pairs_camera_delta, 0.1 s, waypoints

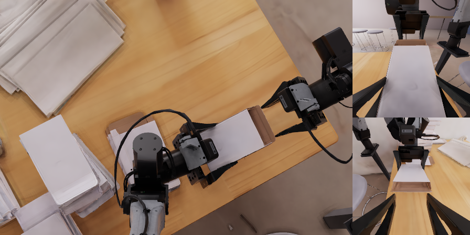R 202 4 1168, -80 46 39, -42 -89 19, 62. L 96 58 1198, 89 -34 30, 41 89 -20, 86. Camera 1264, 0 -20 -98

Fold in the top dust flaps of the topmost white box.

R: position x=-2 y=+0 z=-8 rotation rx=+2.4 ry=+3.9 rz=-1.0 grip=+36 | L: position x=+1 y=+0 z=+0 rotation rx=+0.2 ry=-0.2 rz=-0.2 grip=-4
